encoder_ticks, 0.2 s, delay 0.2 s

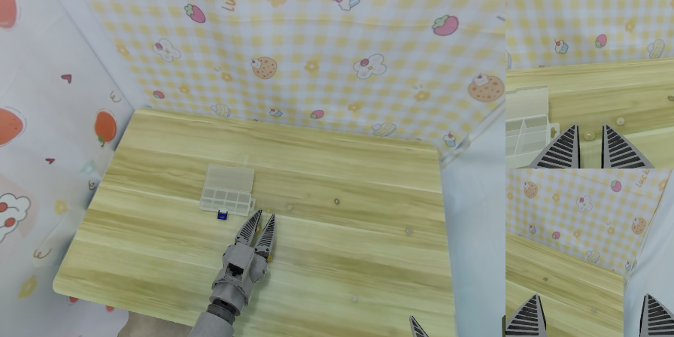R joints -155 1 6 -168 -16 -24 13, 370 -246 202, 94 3 -33, 13 -95 28, 118. L joints 99 30 21 -124 -29 31 20, 558 84 35, 87 -26 -41, -29 -96 0, 28. Camera 391 56 707, 41 10 -91, 10 -99 -7
285,2057,2113,132,1871,1771,2196,118,3177,2387,2292,632,1721,2398,2272,28

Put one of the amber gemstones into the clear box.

285,2057,2113,132,1871,1771,2196,118,3138,2368,2316,707,1736,2364,2256,24
